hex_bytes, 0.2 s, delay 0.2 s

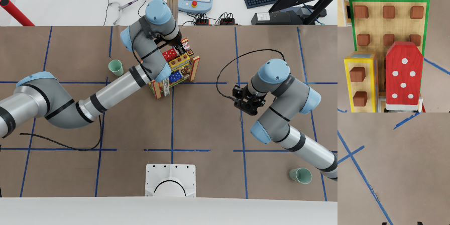R 314 860 261, 0 100 0, -85 0 52, 44. L 35 826 513, 27 95 15, -49 0 87, 35. Camera 1103, -2 97 24, 100 2 0

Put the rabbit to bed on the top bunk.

8008008008008008007D58008008007F97FD7EF6DE
